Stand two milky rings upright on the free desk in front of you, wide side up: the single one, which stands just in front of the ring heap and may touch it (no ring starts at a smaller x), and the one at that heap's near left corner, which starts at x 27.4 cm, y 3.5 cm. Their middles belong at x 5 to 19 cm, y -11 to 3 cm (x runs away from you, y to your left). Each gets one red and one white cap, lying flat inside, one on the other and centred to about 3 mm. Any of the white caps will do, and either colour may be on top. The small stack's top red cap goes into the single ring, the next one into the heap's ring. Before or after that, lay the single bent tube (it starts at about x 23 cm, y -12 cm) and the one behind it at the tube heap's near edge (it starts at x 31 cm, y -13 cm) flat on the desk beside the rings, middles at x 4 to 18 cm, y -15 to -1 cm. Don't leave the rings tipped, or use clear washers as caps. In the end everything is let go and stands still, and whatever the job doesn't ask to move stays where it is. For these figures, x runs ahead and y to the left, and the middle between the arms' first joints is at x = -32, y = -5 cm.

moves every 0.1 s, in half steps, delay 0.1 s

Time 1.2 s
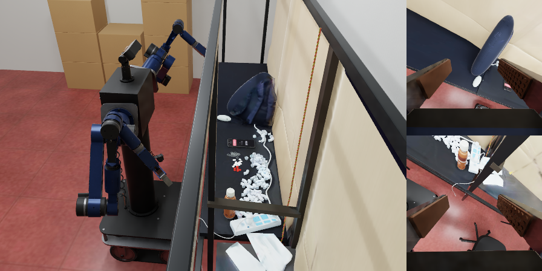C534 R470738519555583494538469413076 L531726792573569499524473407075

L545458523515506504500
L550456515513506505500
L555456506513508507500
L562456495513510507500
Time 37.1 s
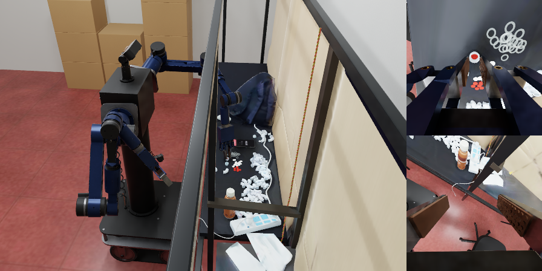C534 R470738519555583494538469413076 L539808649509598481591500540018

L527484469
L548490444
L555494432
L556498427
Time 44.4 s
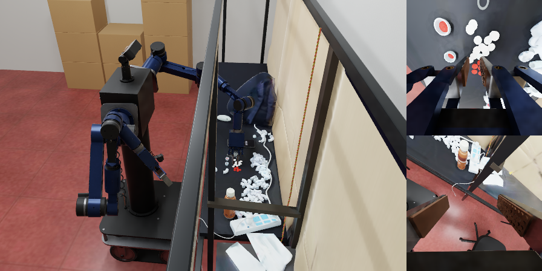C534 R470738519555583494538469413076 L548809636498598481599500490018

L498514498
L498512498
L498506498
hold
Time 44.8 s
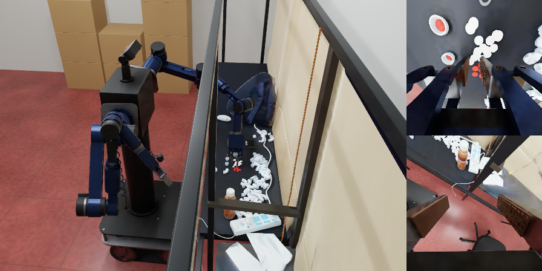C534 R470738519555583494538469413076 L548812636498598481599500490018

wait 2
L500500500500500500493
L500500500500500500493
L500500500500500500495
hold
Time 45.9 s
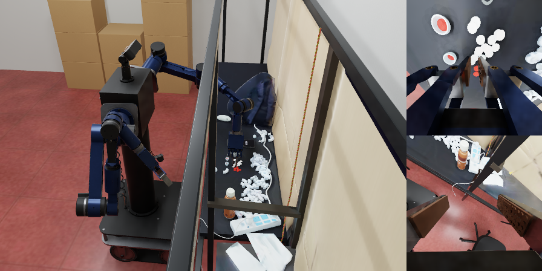C534 R470738519555583494538469413076 L547809636498598481599500489012

L451464513
L455484515
L469504510
L482510502
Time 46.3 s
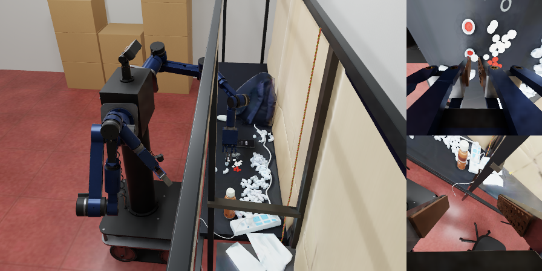C534 R470738519555583494538469413076 L538805637498598481599500489012

L492512497
L498508498
hold
hold
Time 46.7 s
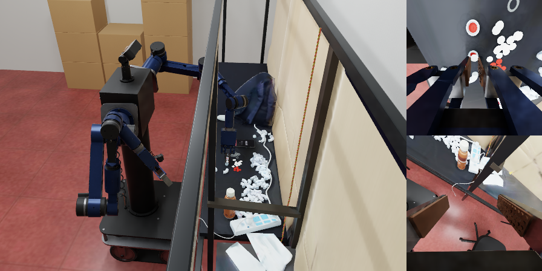C534 R470738519555583494538469413076 L538807638498598481599500489012

hold
L498504498
L498508498
L498508500
L498508500
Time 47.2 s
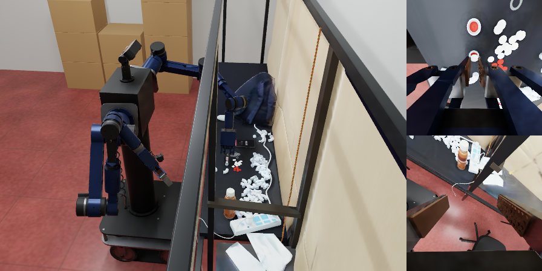C534 R470738519555583494538469413076 L537808637498598481599500489012

L498506500
hold
hold
hold
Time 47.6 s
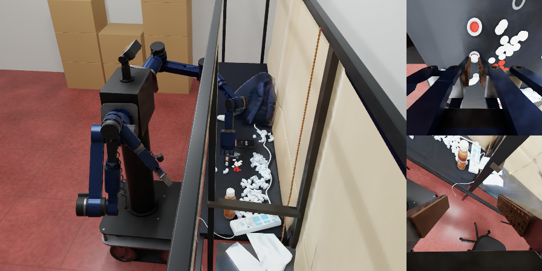C534 R470738519555583494538469413076 L537809637498598481599500489012

L502500500500500500508
L500500500500500500508
L500500500500500500506
hold
hold
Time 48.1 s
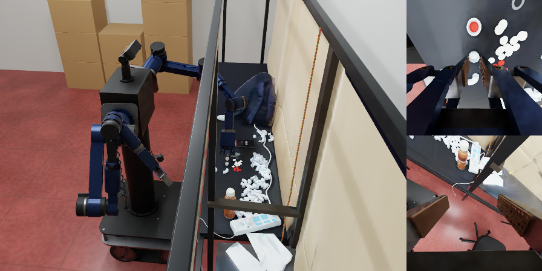C534 R470738519555583494538469413076 L537809637498598481599500489018

hold
L500484500
L500466500
L502446522500500500527
L509432545500500500527
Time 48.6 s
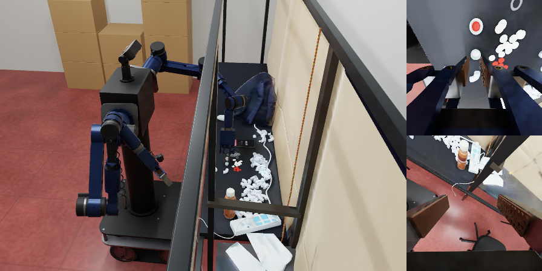C534 R470738519555583494538469413076 L536803639498598481599500489026

L515432581500498500519
L516438609
L518444611
L517448601
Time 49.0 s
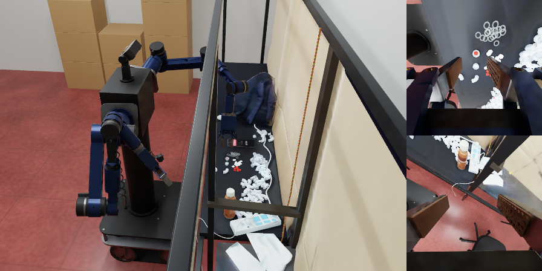C534 R470738519555583494538469413076 L539790659497598481599501490044

L512462573
L509476547
L504488522
L503496506
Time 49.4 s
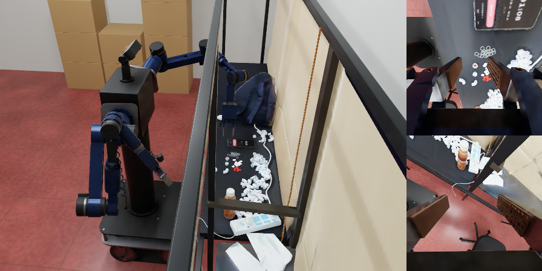C534 R470738519555583494538469413076 L540785670498598481599500490044

hold
hold
hold
hold
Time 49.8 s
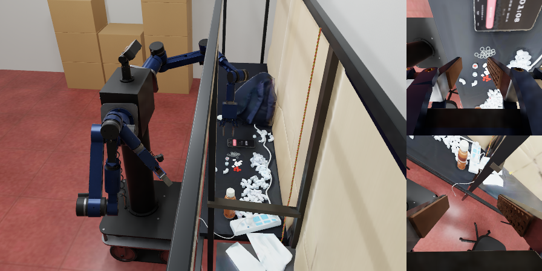C534 R470738519555583494538469413076 L540785670498598481599500490044

hold
hold
hold
hold
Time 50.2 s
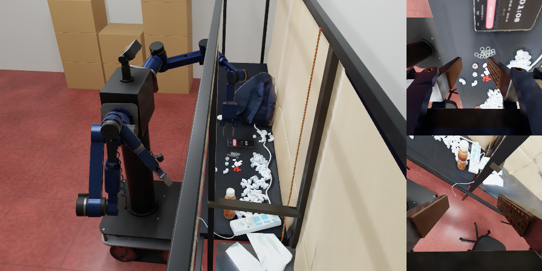C534 R470738519555583494538469413076 L540784670498598481599500490044

hold
hold
hold
hold
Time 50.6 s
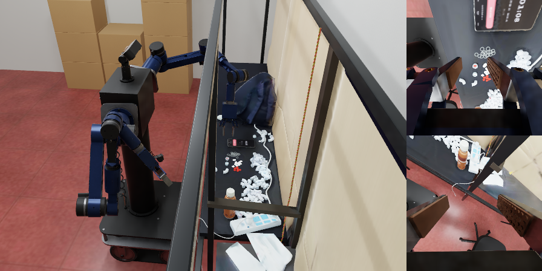C534 R470738519555583494538469413076 L540784670498598481599500490044

done
